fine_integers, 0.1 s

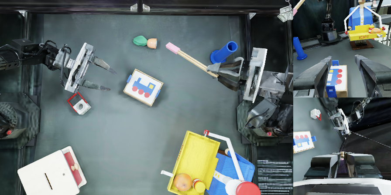R 112 -171 333, 22 89 -40, 43 29 86, 5. L 116 88 187, -39 -92 3, -92 39 -5, 42. Camera -7 3 835, 11 -4 -99, -1 -100 4
11235,-17145,33274,-7574,-24665,-16774,519,11616,8807,18690,8639,-13726,9541,4218

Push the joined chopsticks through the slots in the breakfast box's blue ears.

6636,-11549,29460,-4293,-24595,-18510,0,11493,9376,19355,7349,-15104,8471,4100
